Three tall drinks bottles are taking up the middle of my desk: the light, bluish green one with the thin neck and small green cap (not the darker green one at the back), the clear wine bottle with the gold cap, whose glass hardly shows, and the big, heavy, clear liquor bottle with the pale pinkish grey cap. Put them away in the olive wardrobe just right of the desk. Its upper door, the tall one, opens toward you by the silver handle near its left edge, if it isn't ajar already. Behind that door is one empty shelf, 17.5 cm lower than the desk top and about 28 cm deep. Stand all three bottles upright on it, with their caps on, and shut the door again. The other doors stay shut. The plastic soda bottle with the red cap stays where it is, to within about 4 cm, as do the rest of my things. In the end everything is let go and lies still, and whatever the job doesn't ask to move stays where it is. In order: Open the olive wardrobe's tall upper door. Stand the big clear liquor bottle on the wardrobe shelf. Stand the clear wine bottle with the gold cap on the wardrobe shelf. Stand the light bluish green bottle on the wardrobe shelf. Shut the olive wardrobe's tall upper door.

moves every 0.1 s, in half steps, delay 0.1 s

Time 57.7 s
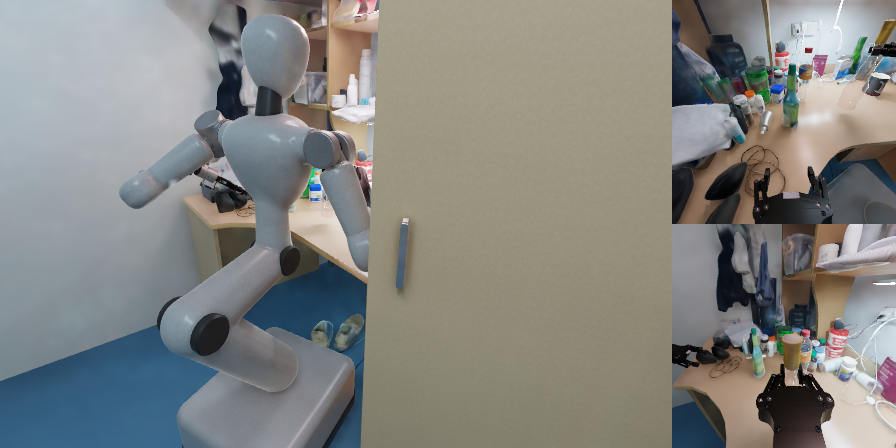C523 R492585603472507596596497528022e523610466 L394619623568558545555500416069e344581515

hold
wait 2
R502502496e498500494
R507508485501498504490e495496479
R513518471500494510490e491492457
R521528453497492512490e489484439
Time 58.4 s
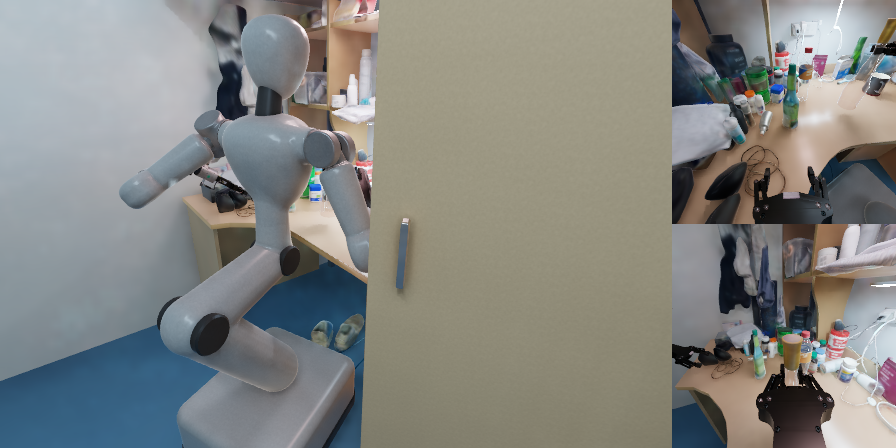C523 R493585600469504595595500531022e522609461 L394619623568558545555500416069e344581515

R527532439497490512490e484476423
R527532421498488511490e482466410
R527530407501486509490e481454401
R522528393502484506490e482440400
R517524382501480502490e485428400
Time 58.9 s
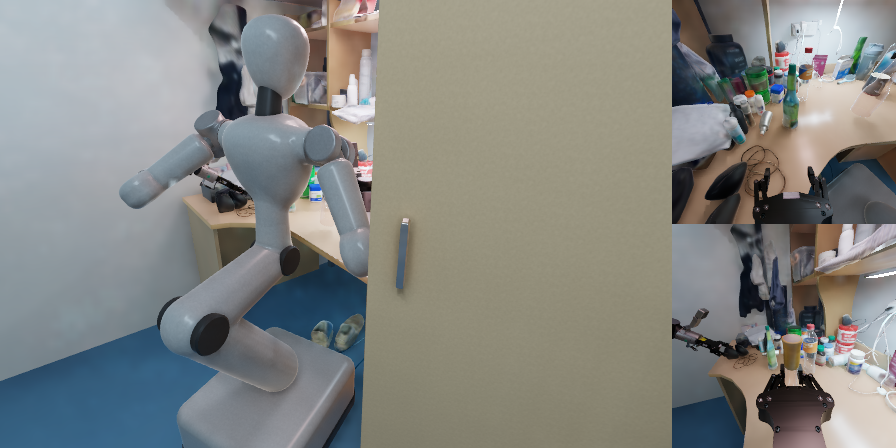C523 R499589580457498590590507543022e518599442 L394619623568558545555500416069e344581515

R505518373500476497490e488418408
R496512370500474493490e493410414
R486508370500470490490e497404426
R478504373499468488490e503404439
R476502380498466487490e507406451
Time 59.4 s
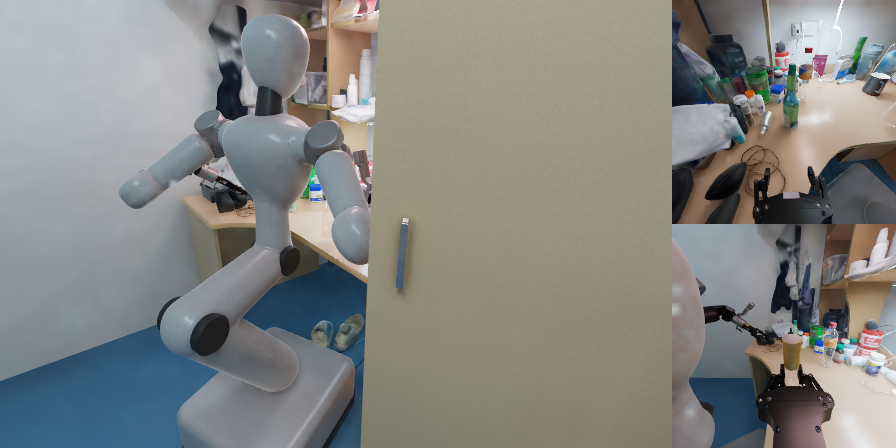C523 R497588547435498576576498565022e517580423 L394619623568558545555500416069e344581515

R473500389498466487490e510414463
R476500404497470490490e511424475
R480500421497474492490e510436483
R484500440498480494490e510454490
R492500464498488497490e507472495
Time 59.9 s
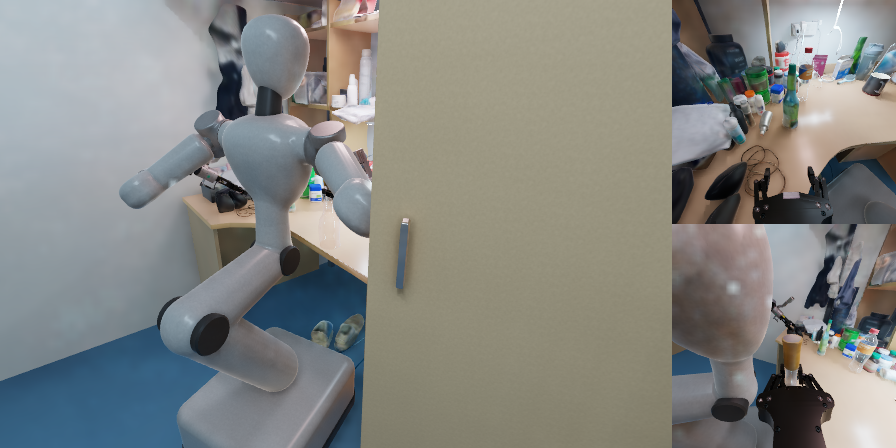C523 R491587525418506556556489582022e518564416 L394619623568558545555500416069e344581515

R498502487e504488499
hold
hold
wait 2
R500504493490504510490
R498506487484508516490
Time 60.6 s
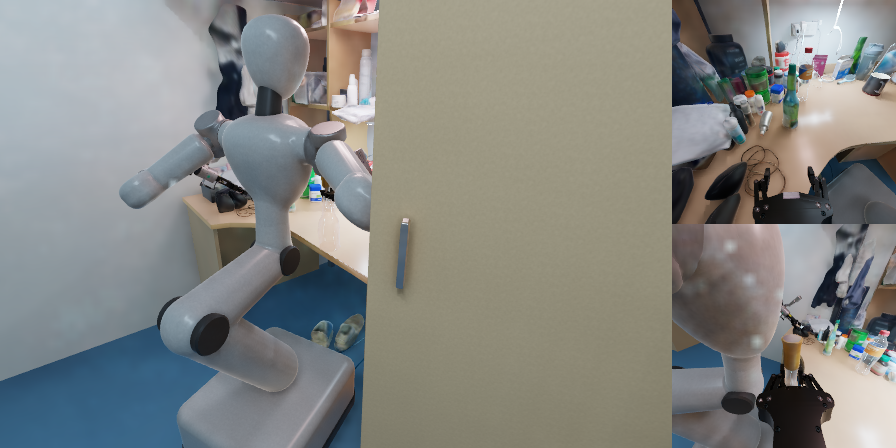C523 R490587523417506555555493583022e517559415 L394619623568558545555500416069e344581515

R495524472478514518490
R494538460473518517490e445452478
R498556462478522511490e443460482
R504566470486524505490
R507570475492526503490
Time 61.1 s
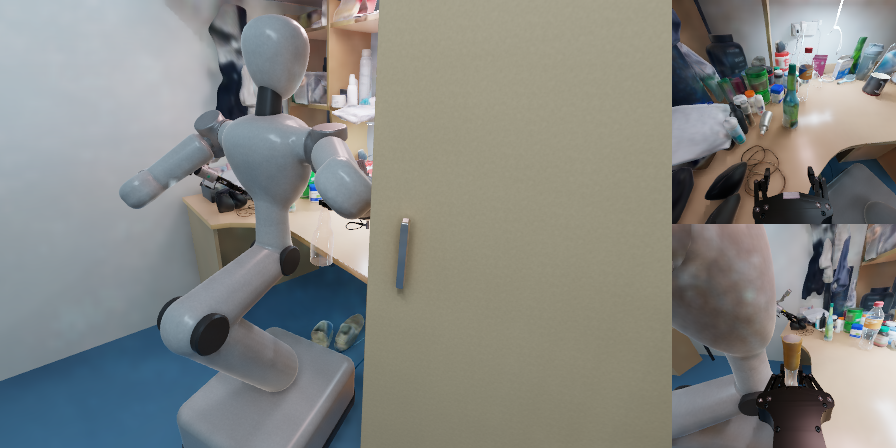C523 R490598515426508567567511573022e507554412 L394619623568558545555500416069e344581515

R503546483495516503490
R511544485500520503490
R519554482502528499490
R520556480500528500490
R521550475500528500490e470498499
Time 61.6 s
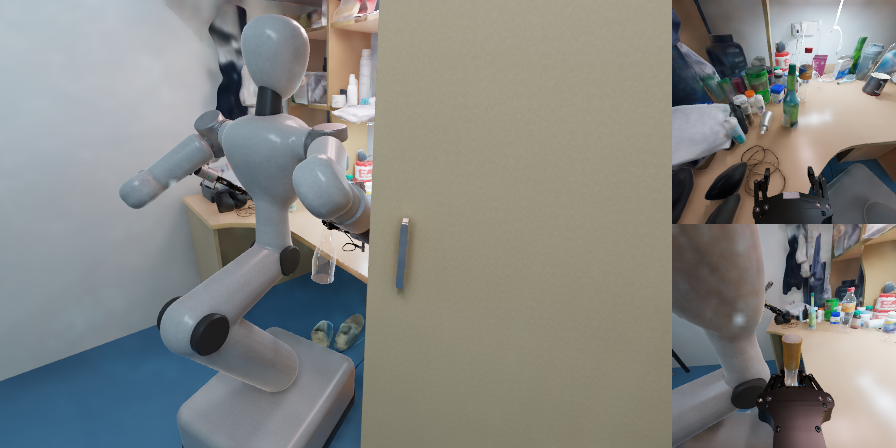C523 R493611510441508580581512558022e496554411 L394619623568558545555500416069e344581515

R527554469500532500490e471496501
R516542471498524501490
R518538467498528501490
R528542460500534500490
R521536468498526501490e478500503
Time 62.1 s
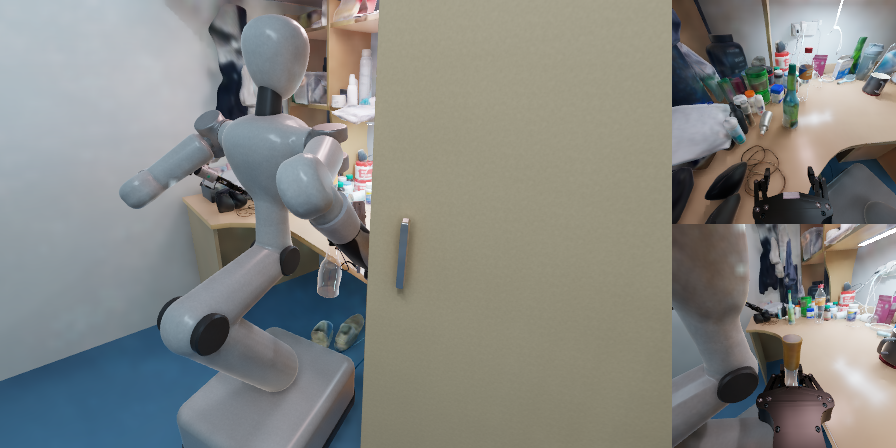C523 R500622502465507593593511534022e488554411 L394619623568558545555500416069e344581515

R521530468499526498490e480500502
R527532456499532498490
R518528463498524501490
R519524462497524500490
R528526453498532497490
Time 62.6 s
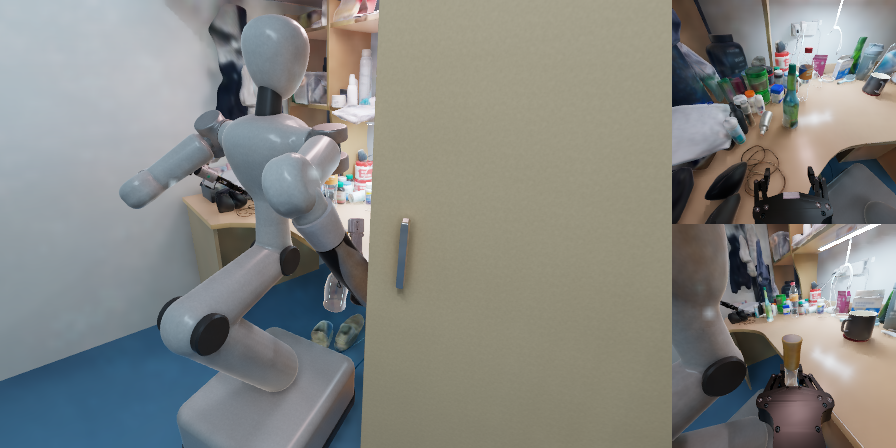C523 R506628494487508599599510512022e480555413 L394619623568558545555500416069e344581515

R520522463497524500490
R519520462497524500490e460508513
R528520450498532497490e453510516
R520516459496526498490
R518512460497524500490
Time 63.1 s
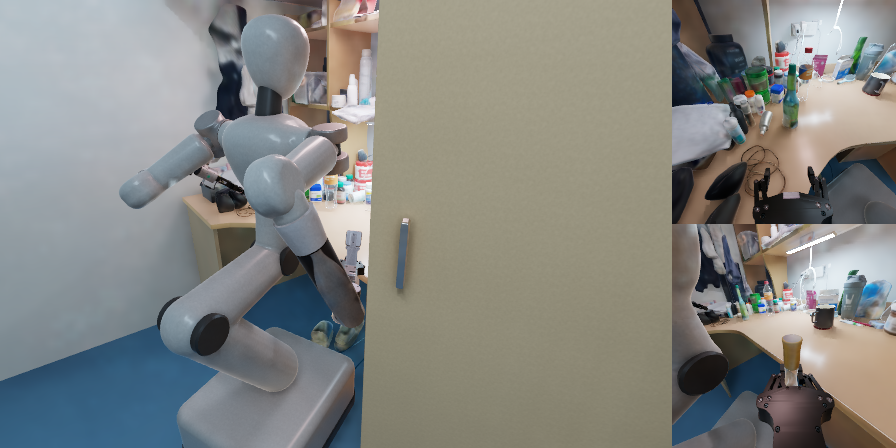C523 R512633483512510599599508487022e472556415 L394619623568558545555500416069e344581515

R528514446498532497490
R516514454497524500490
R513512456497522500490
R521510443496528498490
R517510451494524499490
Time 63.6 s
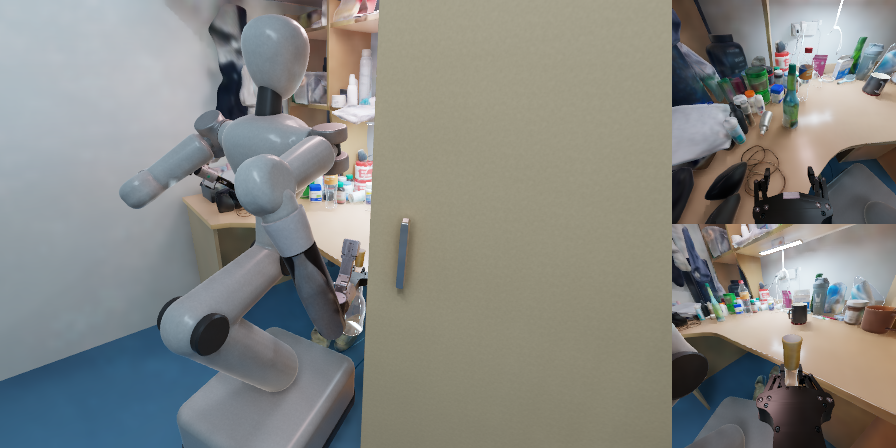C523 R519635470537511592593506462022e467556417 L394619623568558545555500416069e344581515

R516506450496522501490e473502514
R522504438496528498490e470504516
R520506442496526498490
R515504445497524500490
R518500436497526500490
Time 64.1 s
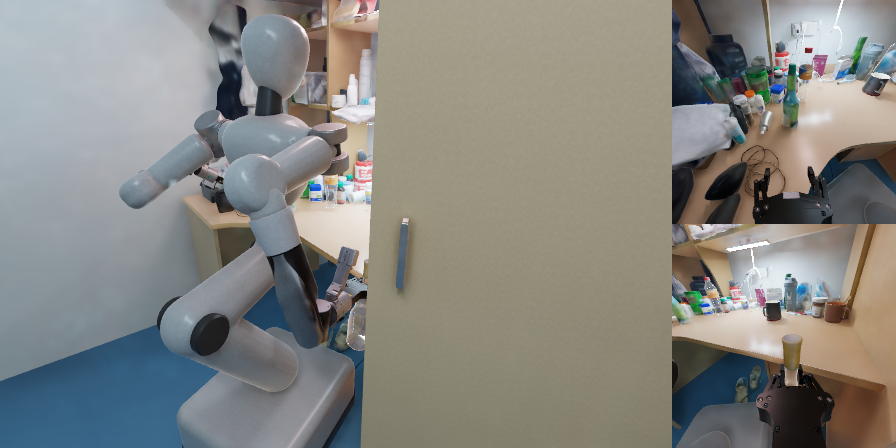C523 R524636457556513582582504443022e461557420 L394619623568558545555500416069e344581515

R518500436494526499490
R518500436494524499490
R519498430496526498490
R518500426496526498490e477512516
R509502457497514500490e480512514
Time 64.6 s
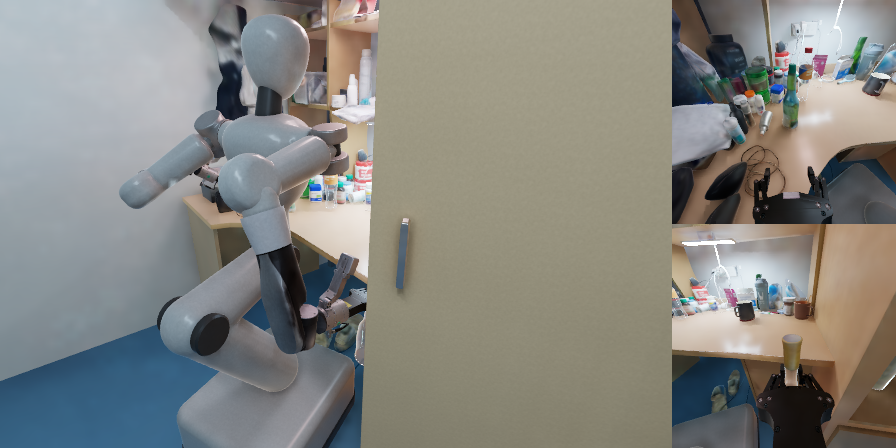C523 R530636440574514566566501425022e458557422 L394619623568558545555500416069e344581515

R513498456499516498490
R518498443499520498490
R524498427496524498490
R516498450497516500490
R518498450499516498490
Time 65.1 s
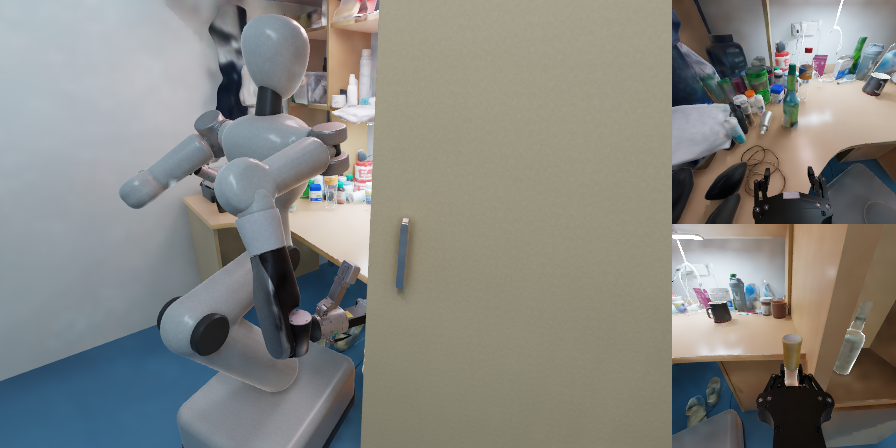C523 R534635427584514553554499416022e456560424 L394619623568558545555500416069e344581515

R525498438499520498490
R532496428498522497490
R522498452499514498490
R526498454499514498490e501516504
R537498444500518497490e504518502
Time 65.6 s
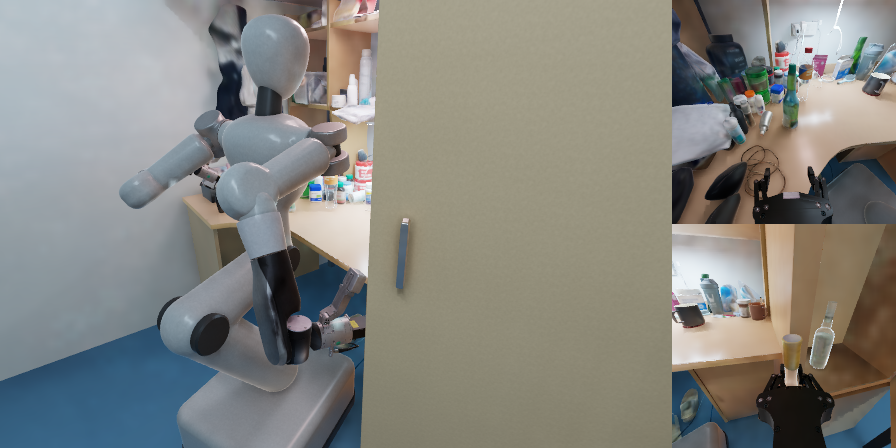C523 R540635413591513539540498408022e457562424 L394619623568558545555500416069e344581515

R544494434498522494490
R530498456499514496490
R537498462500512497490
R550498457502516496490
R561494451501518494490
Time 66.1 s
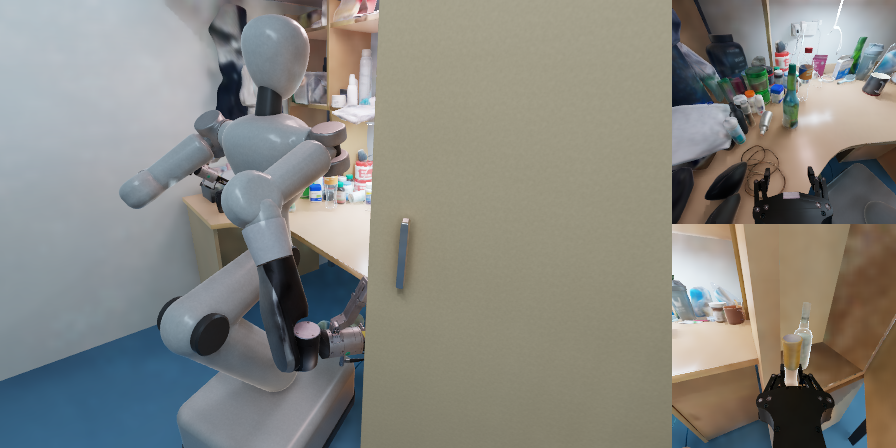C523 R550635400597509524524498403022e460566423 L394619623568558545555500416069e344581515

R544498469500512497490
R546498475500510497490
R559500473502512496490
R571498472503512493490
R552496480502508496490
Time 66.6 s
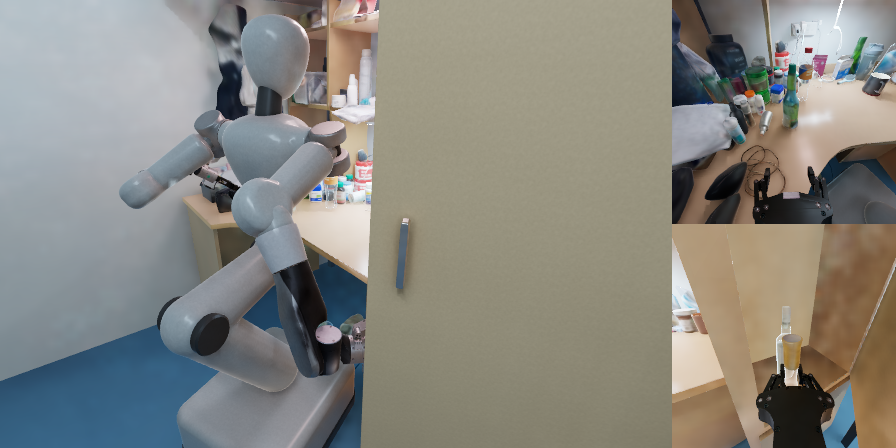C523 R564635392599505512512499401022e467569421 L394619623568558545555500416069e344581515

R553496482502508496490
R564498479500508497490e529520496
R576498483502508496490
R554496486502508496490
R554496486500506497490
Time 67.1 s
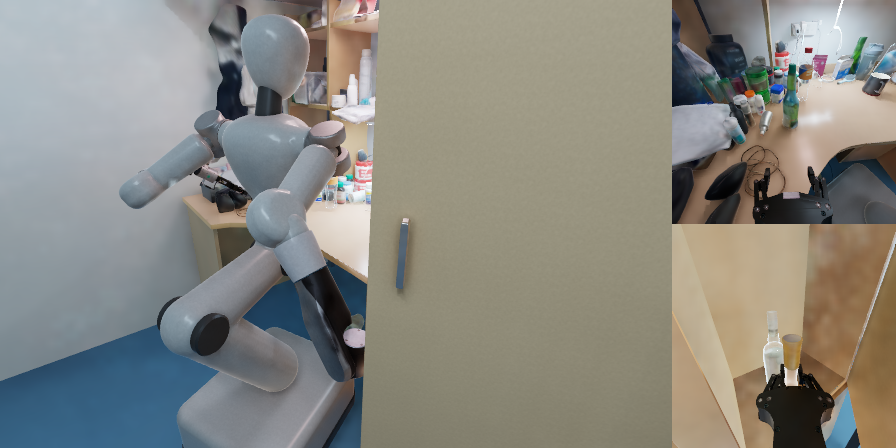C523 R578635388600503504504501400022e475574420 L394619623568558545555500416069e344581515

R564498479500506500490
R577494480499506498490
R556494485
R556498485498504501490
R558502481498506504490
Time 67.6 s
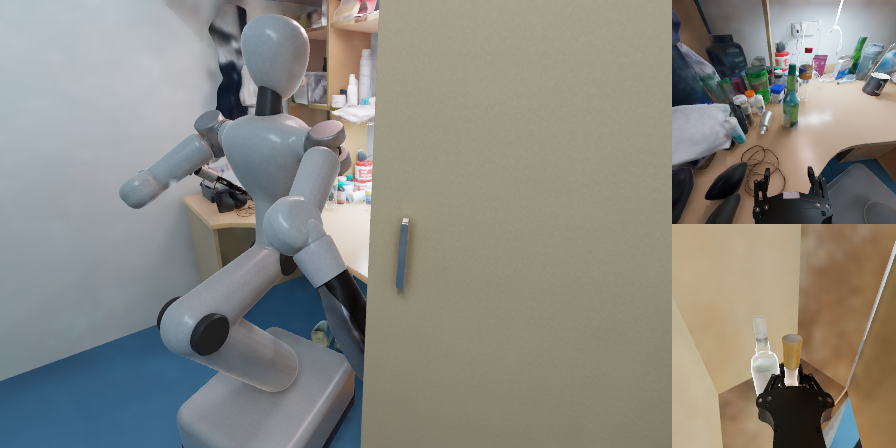C523 R592636383600504499498501400022e484577419 L394619623568558545555500416069e344581515

R561500486
R546502489498502501490
R536502489
R530504491
R525506494500500503490
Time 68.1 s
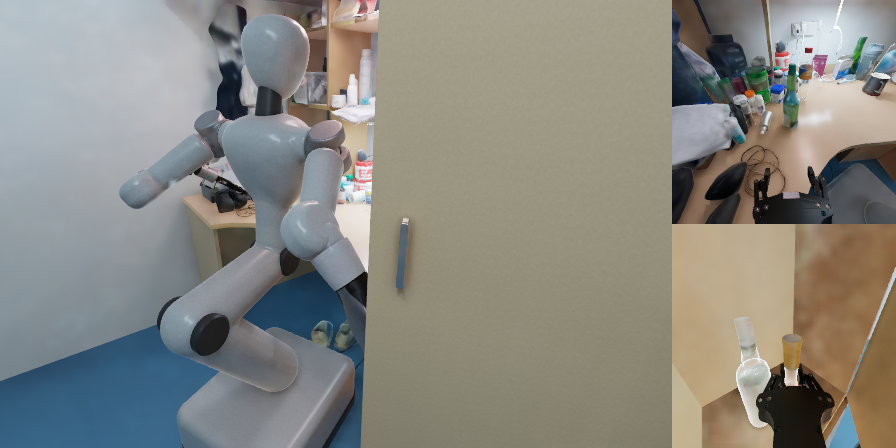C523 R602637380600505496496501400022e492579419 L394619623568558545555500416069e344581515

R521504495
R517502496
R509508496
R507510500
R503512500
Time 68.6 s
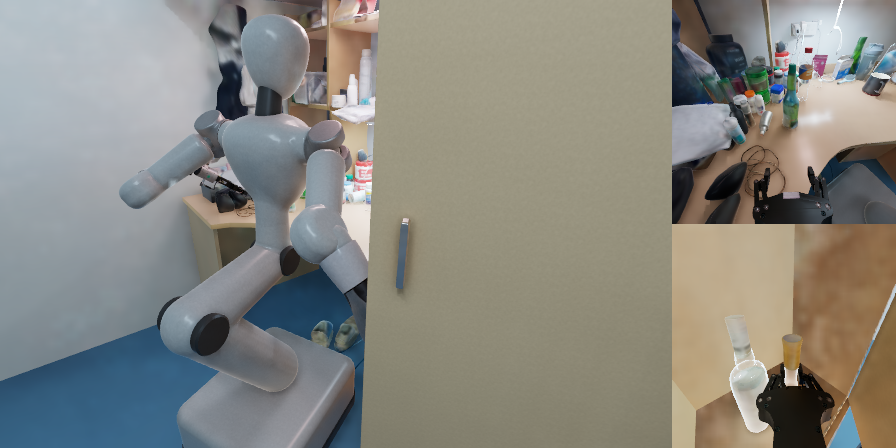C523 R605639379600507496496501400022e496581420 L394619623568558545555500416069e344581515

R503510500
R503504500
hold
hold
hold
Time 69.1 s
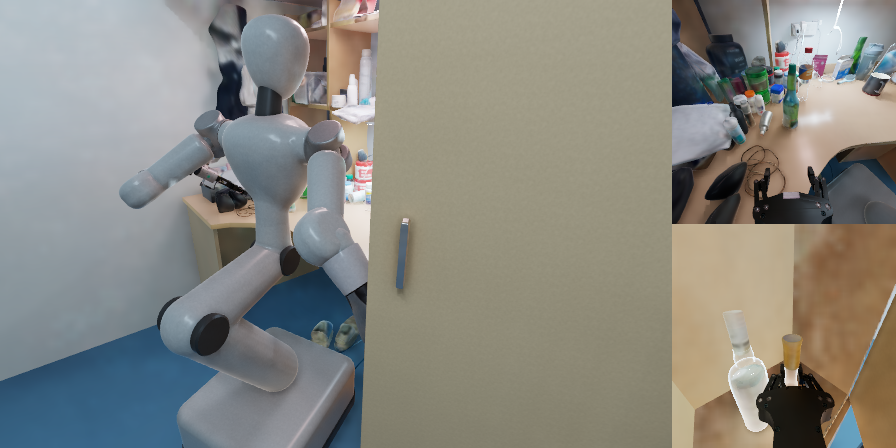C523 R606641379600506496496501400022e498583421 L394619623568558545555500416069e344581515

R502498499498500501516
R502498499498500501516
R500500500498500501514
hold
hold
hold
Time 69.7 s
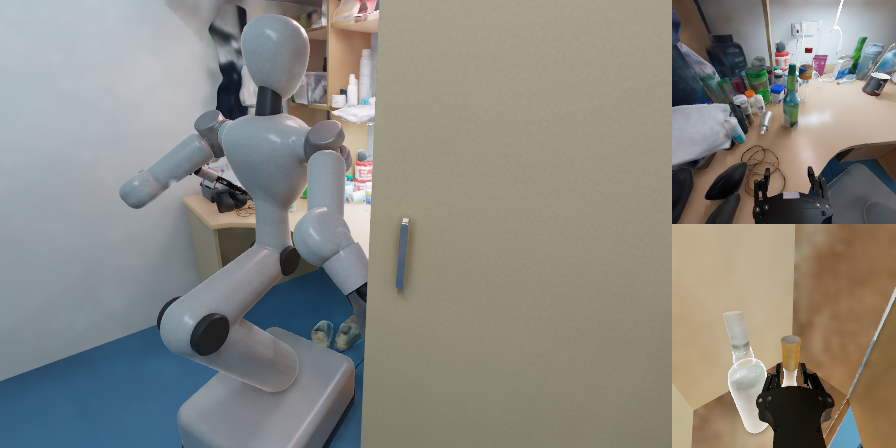C523 R606640379600507496496500400037e497582421 L394619623568558545555500416069e344581515

hold
R476504505502500499532
R457506509502500499532
R438510513502500499523
R431510517502500499506
R442510515
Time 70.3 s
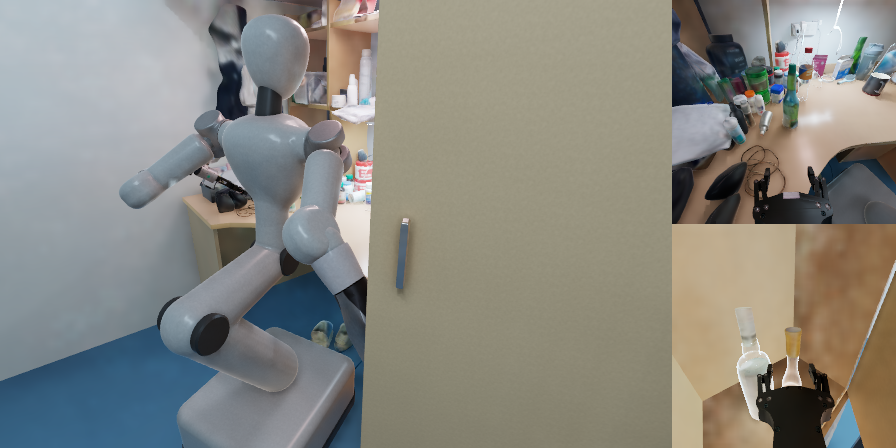C523 R595642382600505496496501400068e489581420 L394619623568558545555500416069e344581515

R442508515503498500500
R435506519
R428508517501498502500
R427506515501494504500
R428502512500492507500
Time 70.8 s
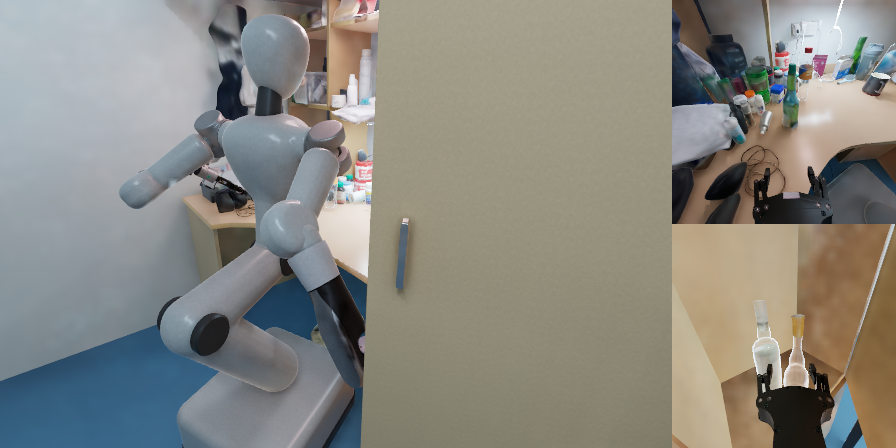C523 R580644387600507500500503400068e478578421 L394619623568558545555500416069e344581515

R430500508499494508500
R429500511497492510500
R427500515495490511500
R428500512495492511500
R432500522494492512500
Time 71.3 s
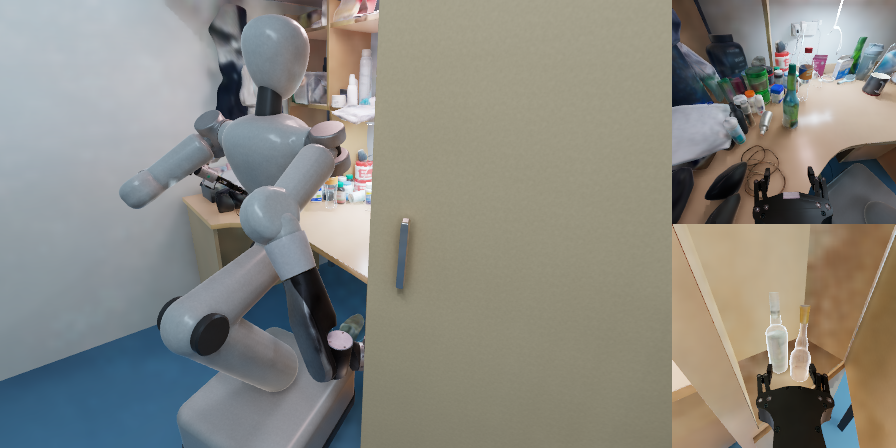C523 R562644390599515507507501400068e468571421 L394619623568558545555500416069e344581515

R436502534494490512500
R440502536494488512500
R443504541493488510500
R447504546493488507500
R453506544495490506500
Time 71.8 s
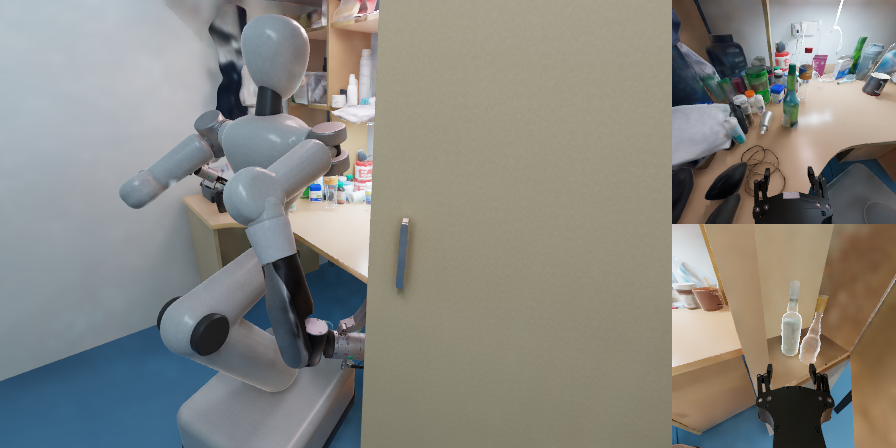C523 R548645401596525516518496402068e460562422 L394619623568558545555500416069e344581515

R470504524496494505500
R476502522497494502500
R477502523497492502500
R476506522497494502500
R481504518497494502500
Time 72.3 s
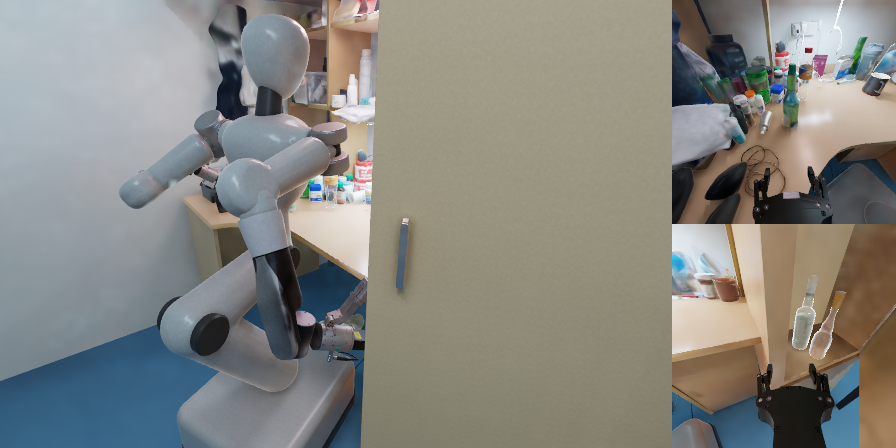C523 R541646407593528521524493403068e457559423 L394619623568558545555500416069e344581515

R484502516
R488500511498496501500
R490502510
R490502510500496500500
R490502510
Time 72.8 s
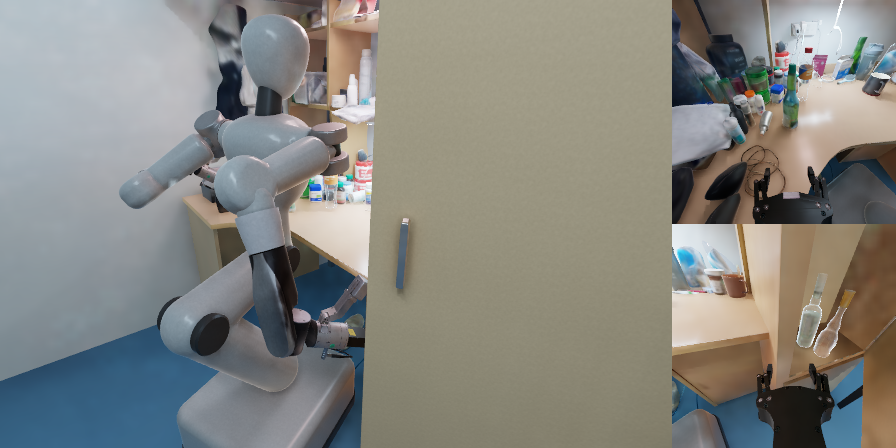C523 R538647411592530525528492404068e456558424 L394619623568558545555500416069e344581515

R491502509498498501500
R495502506
hold
hold
hold
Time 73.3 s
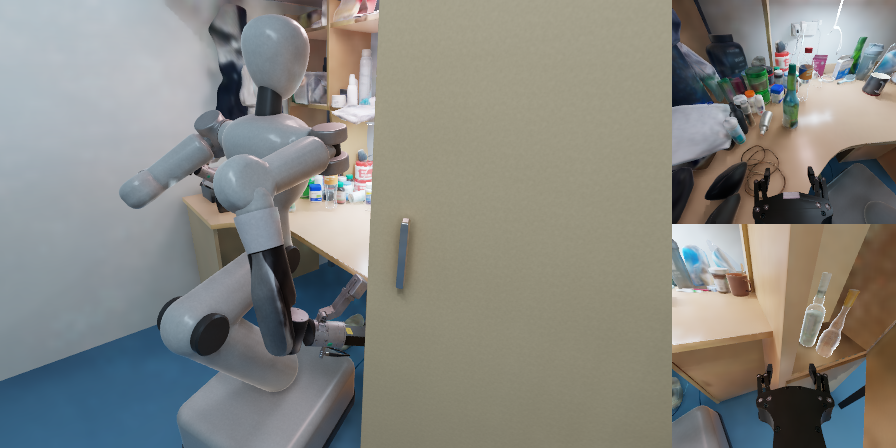C523 R536647412592530525529492405068e456558424 L394619623568558545555500416069e344581515

R503502522503496498500e500504500
R513504580512484496500e504508499
R523502660524470495500e509516499
R526484729533456491500e510520497
R516456771541448485500e515526497
R501420787547446479500e518532497
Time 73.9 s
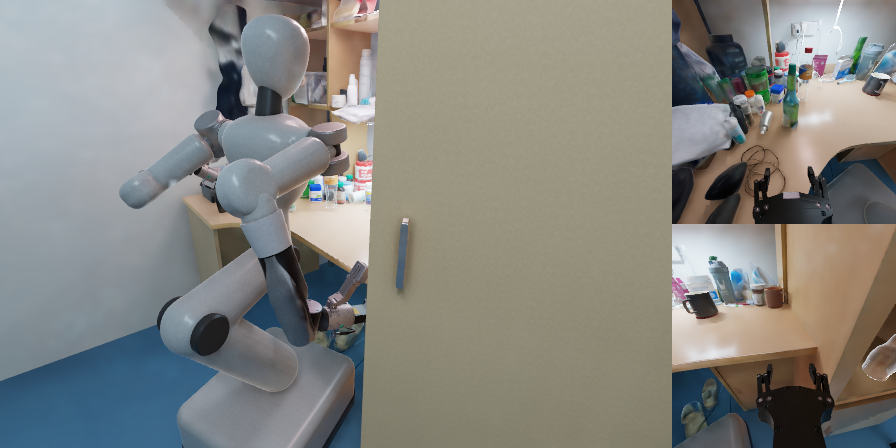C523 R540644454581516556555508417068e457561424 L394619623568558545555500416069e344581515

R480382782549446475500e519532499
R462354753547448474500e519530499
R449342711543454471500e517528500
R446350662537462473500e516524501
R454376611529474479500e513520501
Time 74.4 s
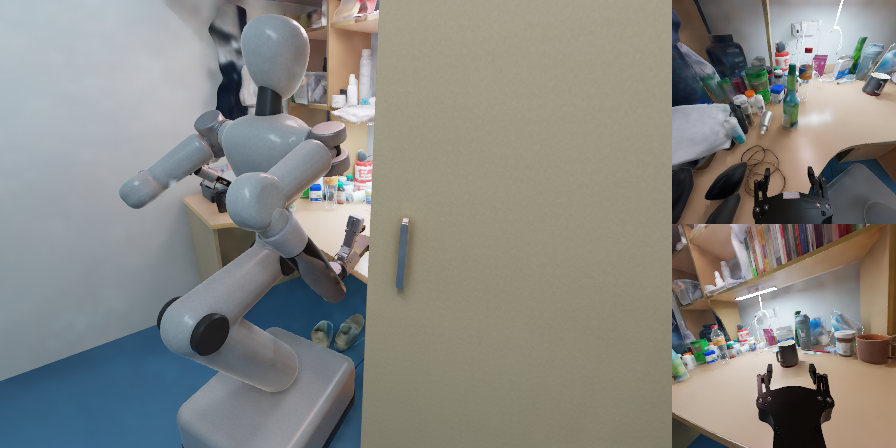C523 R529610513549474583587516454068e461567423 L394619623568558545555500416069e344581515

R470422561520484486500e510512500
R489466523509494496500e504508499
R499492506
hold
hold
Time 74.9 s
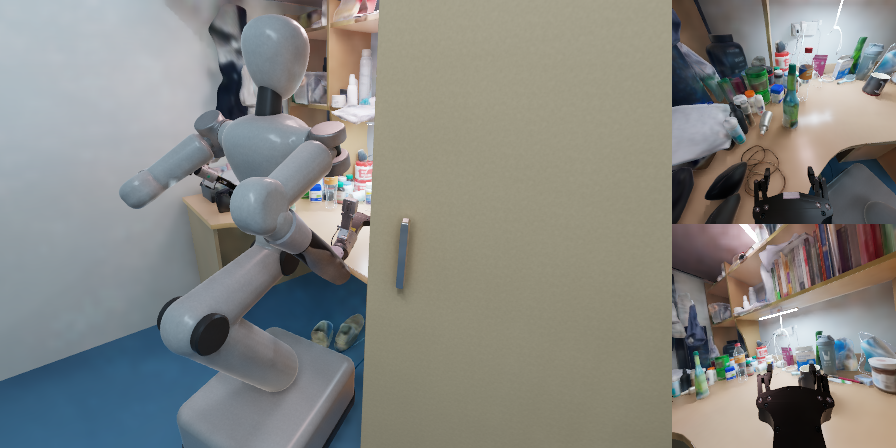C523 R526600521541464584591515461068e462570423 L394619623568558545555500416069e344581515

hold
R501502504e503504500
R502500513505500504500e507514503
R503500525510498507500e510528507
R506500540517498513500e514540512
R507498554519498516500e517552517
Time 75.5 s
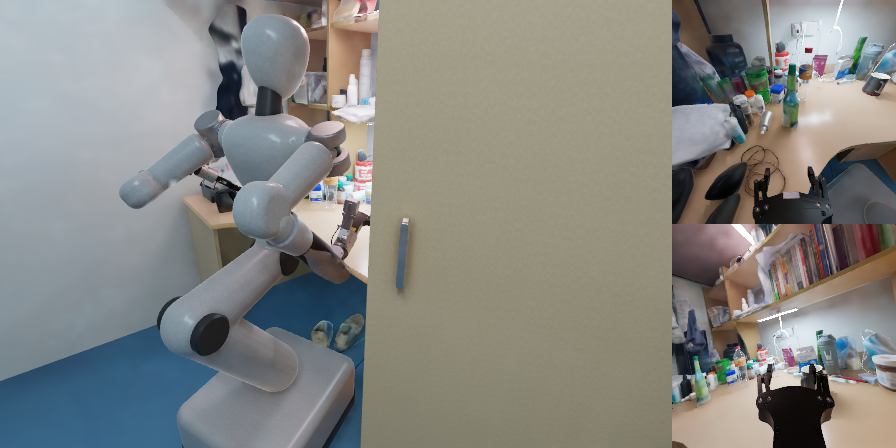C523 R527601525543462582590522463068e464575425 L394619623568558545555500416069e344581515

R504496568524496520500e523562523
R500494583526492523500e531572530
R495488600527488525500e538578539
R486480611527482525500e544582547
R475474623529478526500e549584558
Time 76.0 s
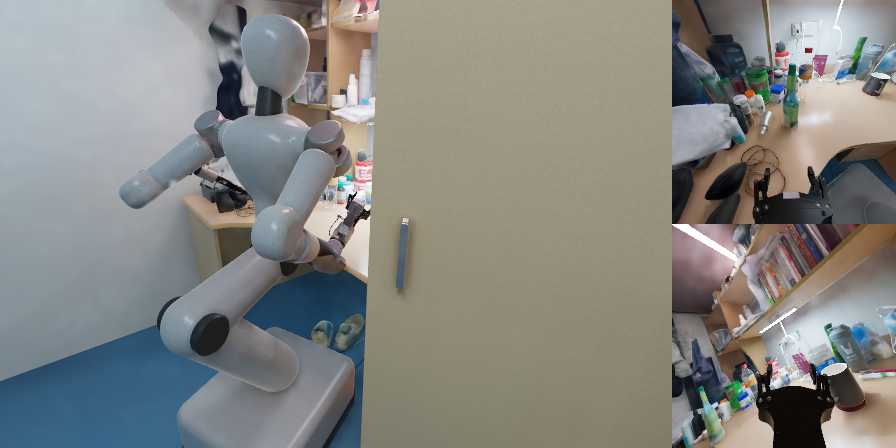C523 R526600547547455576584548477068e472591433 L394619623568558545555500416069e344581515

R464466632527474525500e556584568
R448454640525468521500e563580578
R433446644521462519500e569574586
R416438644518458514500e575566594
R398434636513456508500e579556601
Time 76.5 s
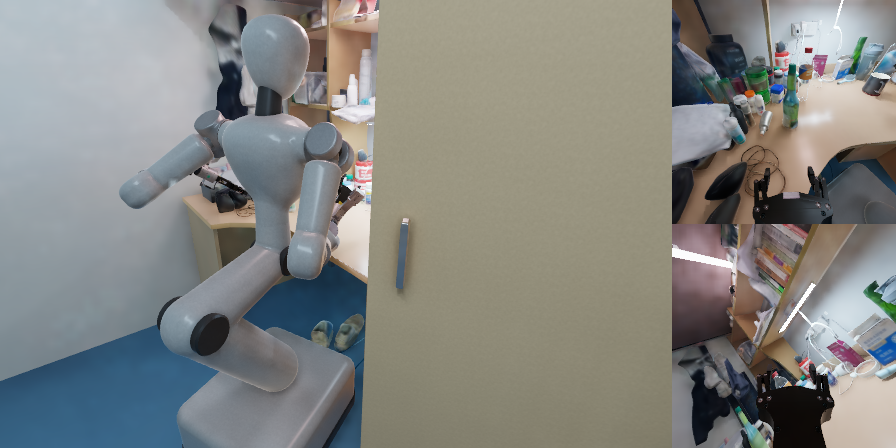C523 R512590581534450579573567510068e487608452 L394619623568558545555500416069e344581515

R383434628510454500500e581544607
R369438616505454494500e585532612
R363446600501454487500e587518612
R360456585498456480500e586504610
R365472572495460472500e585490609
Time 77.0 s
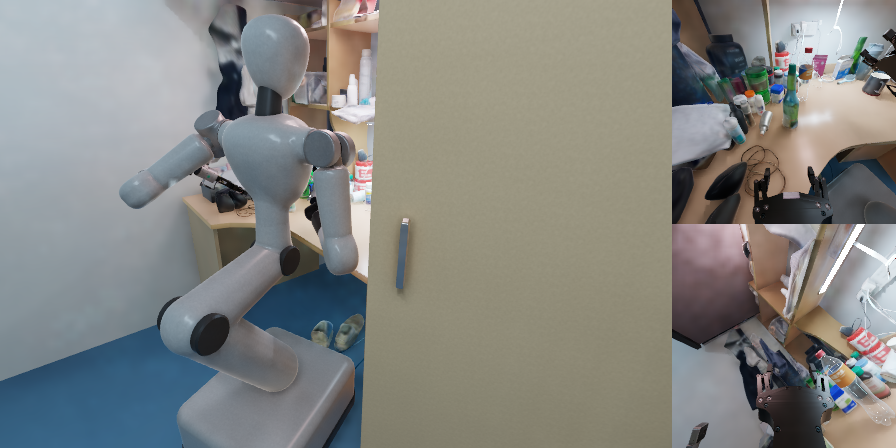C523 R479578609499449586566564539068e507615477 L394619623568558545555500416069e344581515

R373490559491464467500e583478606
R386508547489468461500e580466598
R403524540490474458500e575458591
R427536535490480455500e568450584
R447546533490486455500e562446576
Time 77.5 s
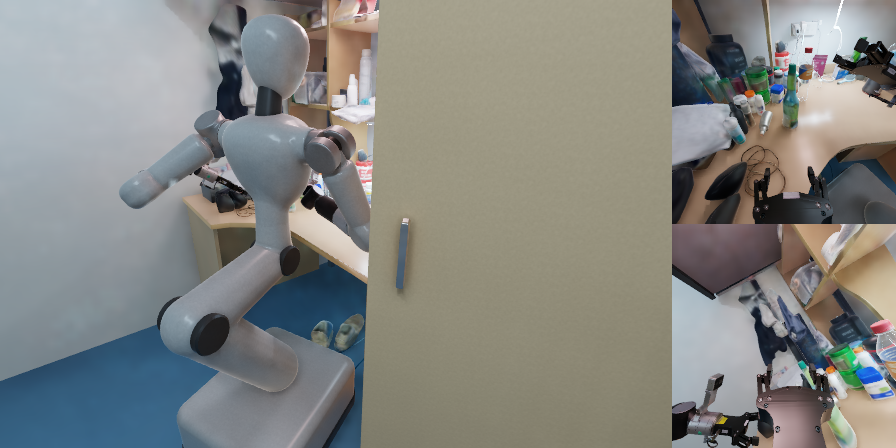C523 R451583621462466586572547551068e525608500 L394619623568558545555500416069e344581515

R472550533490492455500e556442568
R488552531491494457500e549442558
R504546529494498460500e543444550
R515542528494500465500e536448540
R520534525496500471500e530454532
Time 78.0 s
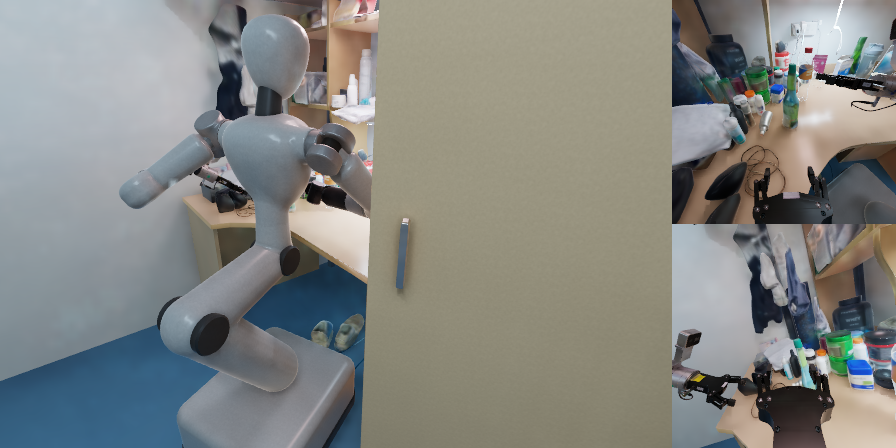C523 R448596628450490586583524551068e536596514 L394619623568558545555500416069e344581515

R522528521497502475500e523462525
R519520516499502481500e517472517
R514510510500502490500e510484510
R509504506e505492504
hold
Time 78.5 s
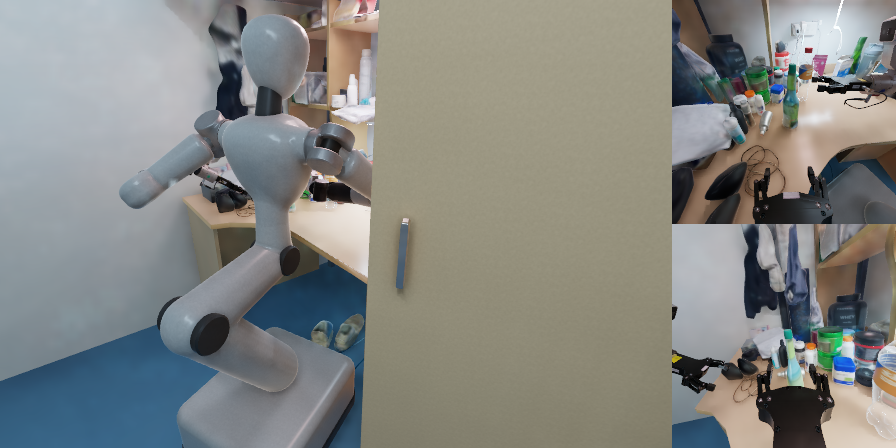C523 R452601631450497587586514549068e540589518 L394619623568558545555500416069e344581515

hold
hold
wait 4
R484500526500504493486
R470500551500510486486
R470494536502504489490
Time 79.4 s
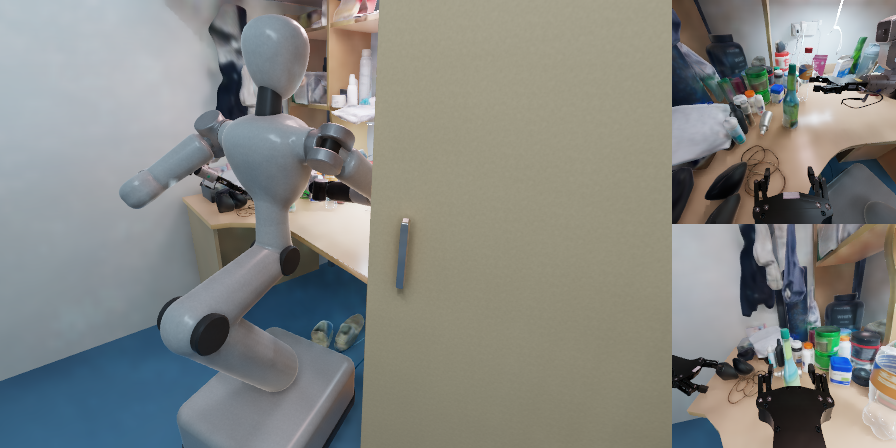C523 R450602636454500589589509545057e538588522 L394619623568558545555500416069e344581515

R470496536500504490500
R470502551498508487500
R466494542499506491500
R475494537499504491500
R481496538499506491500
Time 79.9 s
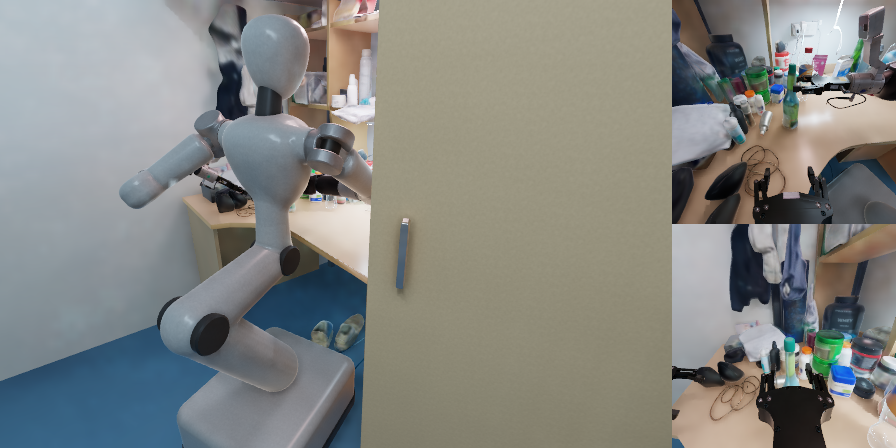C523 R444602646459506591591502541055e529587531 L394619623568558545555500416069e344581515

R484492529498504494500
R488496511499500498460
R498498504500500500460
R498498501500500500460
R497496500500500500475
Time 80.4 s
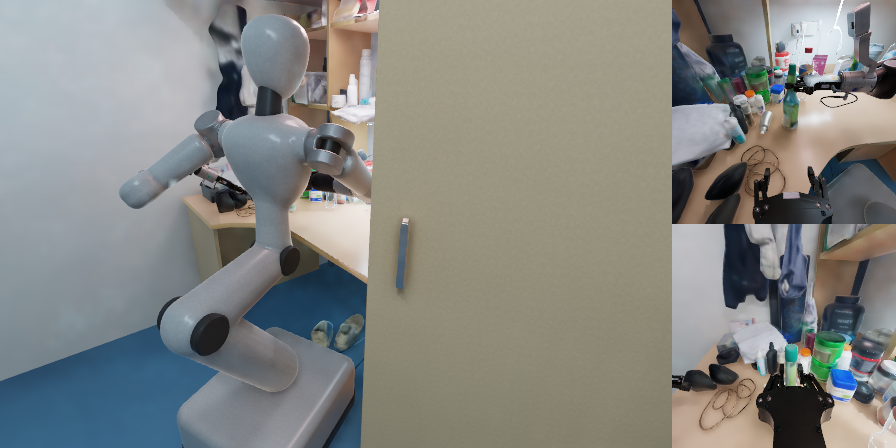C523 R442602650461507592592500539018e525586534 L394619623568558545555500416069e344581515

R497498500500500500482
R497498500501500502482
R497498500501500502482
R500486500500498500490
R501474502500496497490
R502458503500494497490
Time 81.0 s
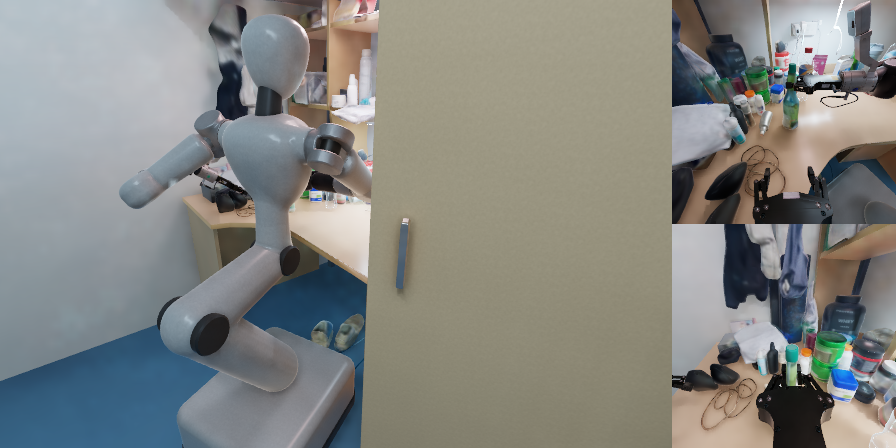C523 R442600650460508591591500540018e526585534 L394619623568558545555500416069e344581515

R503452500499492496490
R503466500
R503484500
hold
hold
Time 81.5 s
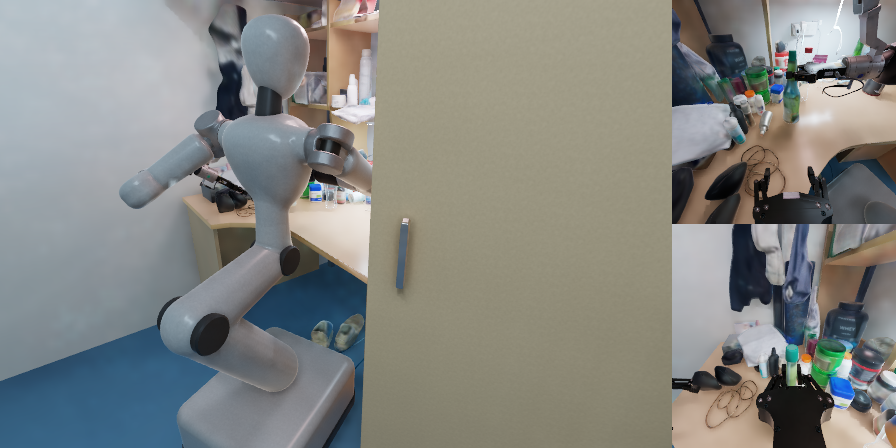C523 R442594650457509590590498543018e529583534 L394619623568558545555500416069e344581515

R501498494500500503490e501506494
R504496482500498507490e507522478
R512492465499496513490e513544456
R530490449497494517490e519562430
R552484436498496518490e521574406
R581482428500502517490e521576384
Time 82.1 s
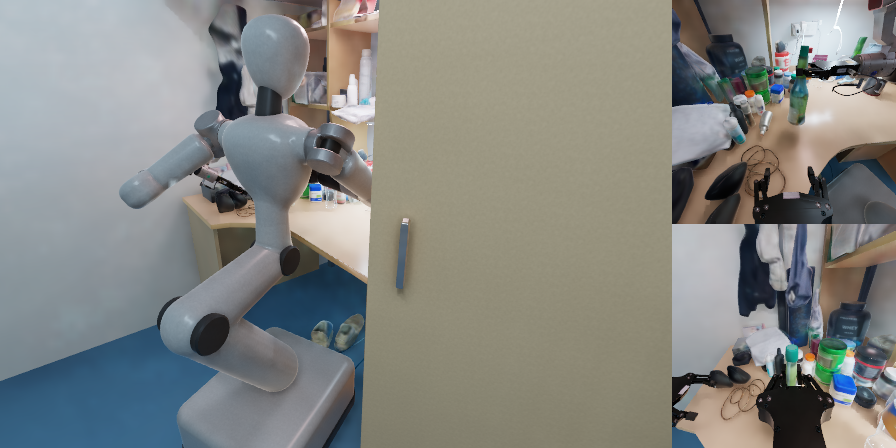C523 R447590640452505588588506547018e532592521 L394619623568558545555500416069e344581515

R601486418502504513490e517570365
R617492412503508505490e513558353
R624502405501510494490e510542348
R616508398500510486490e508522349
R602512398499510481490e505506359
